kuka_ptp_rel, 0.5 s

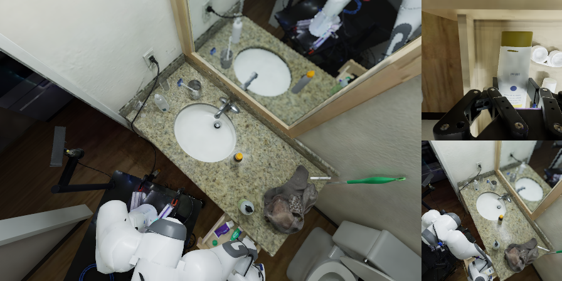R joints -63 37 -26 -117 29 147 -88, 584 -10 -70, 0 0 -100, -93 38 0, 47. Camera 293 329 1001, -8 22 -97, 94 34 0

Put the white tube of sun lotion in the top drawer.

PTP_REL {A1 -0.74, A2 1.62, A3 0.97, A4 0.58, A5 0.94, A6 1.02, A7 -0.61}
GRIP(6.9)
